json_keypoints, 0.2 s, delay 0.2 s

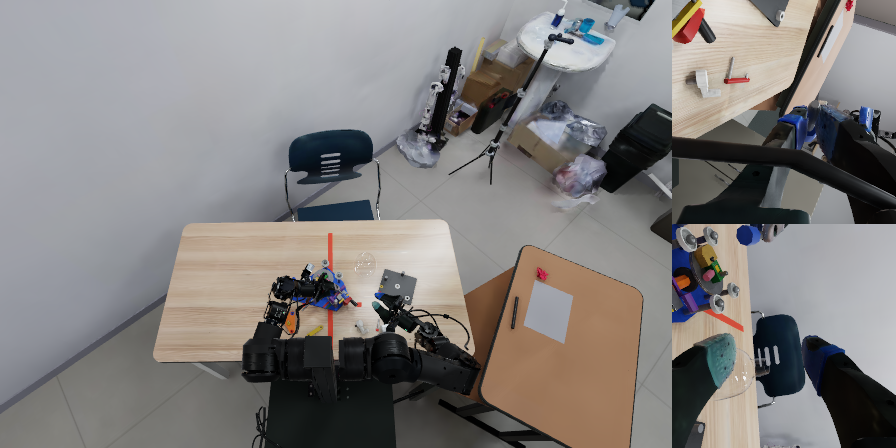R 238 -157 209, 62 78 -9, 27 -11 96, 41. L 281 -29 198, 15 -88 -45, 28 -40 87, 6. Camera -172 -30 1359, 53 0 -85, -1 -100 -1
{"right": {"points": [163.4, -250.5, 219.4, 230.0, -153.9, 179.9, 246.6, -160.7, 238.1]}, "left": {"points": [262.9, 76.4, 252.4, 284.3, -34.3, 209.4, 277.0, -23.7, 186.4]}}

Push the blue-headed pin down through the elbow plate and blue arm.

{"right": {"points": [178.2, -247.5, 218.5, 237.5, -146.1, 179.2, 241.7, -143.4, 240.4]}, "left": {"points": [267.9, 71.8, 255.7, 289.0, -38.5, 212.4, 283.1, -30.9, 194.8]}}
